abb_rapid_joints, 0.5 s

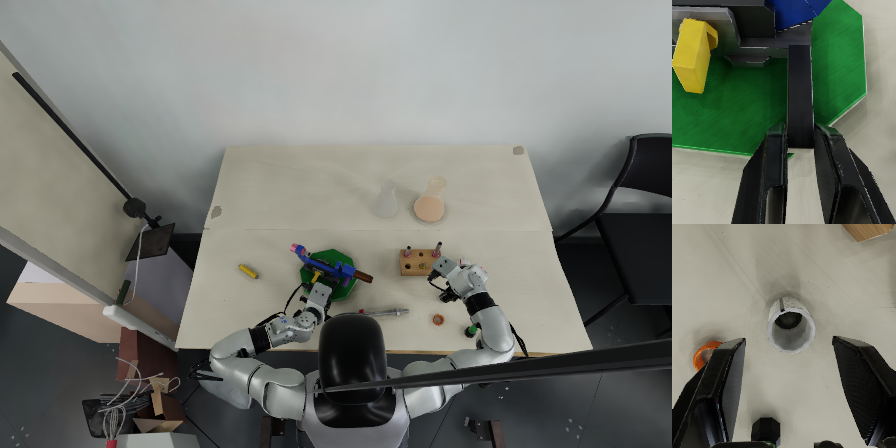R joints -62 -82 55 10 34 61 60, 281 -290 58, 15 11 -98, 61 -79 0, 49. L joints -47 64 -62 -35 -90 23 50, 286 62 34, 67 -37 -65, -48 -88 2, 14. Camera -96 17 1053, 53 1 -85, -3 -100 -3
T_ROB_R: MoveAbsJ [-61.8,-81.8,54.9,10.0,33.8,61.4,59.9], vmax, fine, tool0;
T_ROB_R: g_MoveTo 49.3;
T_ROB_L: MoveAbsJ [-47.3,64.1,-62.2,-35.1,-90.5,23.4,50.0], vmax, fine, tool0;
T_ROB_L: g_MoveTo 14.2;

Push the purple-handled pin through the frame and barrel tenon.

T_ROB_R: g_MoveTo 49.9;
T_ROB_L: MoveAbsJ [-48.0,70.2,-62.1,-32.8,-86.2,24.2,35.1], vmax, fine, tool0;
T_ROB_L: g_MoveTo 0.0;
